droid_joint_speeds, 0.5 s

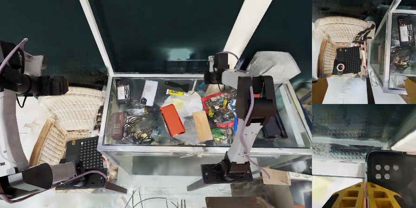R joints -1 117 70 -10 1 -2, 485 -315 19, 56 -1 -83, 1 -100 2, 1. L joints 13 76 97 -83 7 11, 271 354 307, 47 0 -88, 2 -100 1, 94. Camera -96 -16 865, 46 0 -89, -3 -100 -1

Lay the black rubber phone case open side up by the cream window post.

[0.00, 0.02, -0.01, 0.03, 0.00, 0.00, 1.00, 0.00, 0.00, 0.00, 0.00, 0.00, 0.00, 0.00]
